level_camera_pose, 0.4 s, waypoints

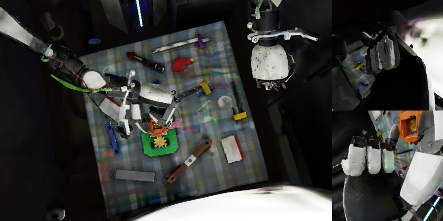R -25 1017 162, 7 97 -25, -98 2 -19, 42, tips 39 107 72, 40 40 80, 22 77 8, 37 76 -6, 51 75 -20. L 304 972 317, 0 100 8, 5 8 -100, 27, tips 45 -96 67, 42 -42 69, 27 -70 9, 41 -69 -5, 55 -66 -17. Camera 1104, 0 98 20, 100 0 0
R494754290507597475402502481042t500500500i500500500m500500500r500500500l500500500 L576743329500600508505508400027t500500500i500500500m500500500r500500500l500500500

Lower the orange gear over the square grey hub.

R494755290507597475402502482043t500502500 L576743329500600508504508400034i500499500
